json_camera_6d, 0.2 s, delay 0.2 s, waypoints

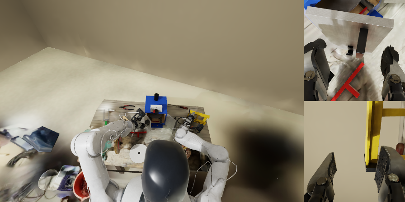R 365 123 1177, 59 -60 54, -2 65 76, 54. L -61 172 1089, 58 -6 81, 69 56 -46, 67. Camera 1106, 2 -65 -76
{"right": {"position": [0.365, 0.123, 1.177], "rotation": [0.806, 0.460, -0.373, -0.021, 0.652, 0.758], "gripper": 0.054}, "left": {"position": [-0.061, 0.172, 1.089], "rotation": [0.428, -0.827, -0.366, 0.690, 0.560, -0.458], "gripper": 0.067}}

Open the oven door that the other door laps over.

{"right": {"position": [0.365, 0.123, 1.177], "rotation": [0.806, 0.460, -0.373, -0.022, 0.652, 0.758], "gripper": 0.054}, "left": {"position": [-0.058, 0.182, 1.082], "rotation": [0.285, -0.899, -0.333, 0.870, 0.388, -0.304], "gripper": 0.090}}
